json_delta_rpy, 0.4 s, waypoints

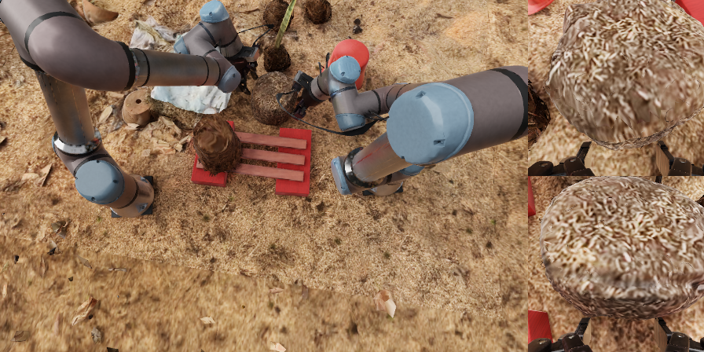R 276 -169 15, 16 34 -93, 86 -50 -3, 67. L 383 -11 17, -22 -30 -93, -87 49 5, 68. Camera -243 -12 978, 27 -2 -96, -9 -100 -1

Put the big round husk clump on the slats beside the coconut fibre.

{"right": {"position": {"x": 5.6, "y": 7.1, "z": -0.7}, "rotation": {"roll": 0.0, "pitch": -0.1, "yaw": 0.1}}, "left": {"position": {"x": -5.3, "y": -6.6, "z": -2.1}, "rotation": {"roll": 0.2, "pitch": 0.0, "yaw": -0.1}}}
